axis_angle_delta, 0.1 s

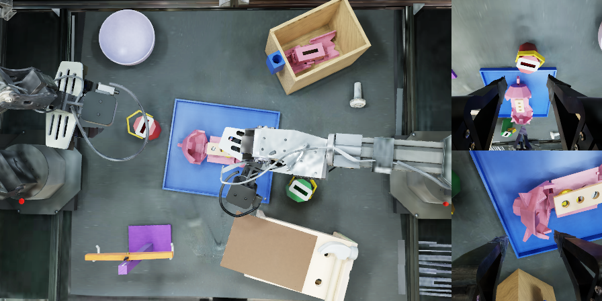R 51 -50 103, 0 1 -100, 36 93 1, 51. L 113 264 182, -4 -26 -96, 99 -14 0, 46. Camera 0 -8 853, 7 3 -100, 1 -100 -3

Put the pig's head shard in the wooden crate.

right position: -0.5 0.1 -0.3; rotation: -0.26 0.00 0.96 0.8; gripper: 5.0
left position: 0.0 0.0 0.0; rotation: 0.47 -0.30 -0.83 0.1; gripper: 4.5
